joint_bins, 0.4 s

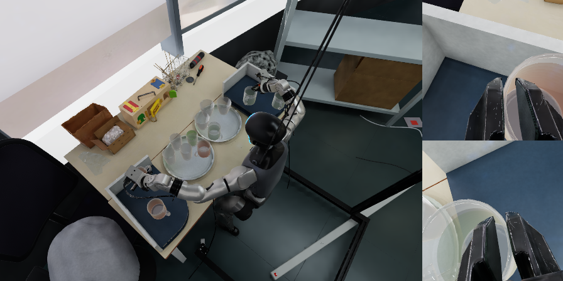R joints -8 -80 -30 7 74 67 5, 301 -380 164, 75 -10 -65, -14 -99 -2, 9. L joints -63 75 -24 46 -59 51 -13, 386 415 163, 78 20 -59, 26 -97 1, 10. Camera -148 498 1164, 34 -39 -85, -76 -65 0

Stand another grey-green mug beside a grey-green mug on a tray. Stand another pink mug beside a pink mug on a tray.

127 144 125 90 148 136 103 0 185 137 175 44 57 150 201 0
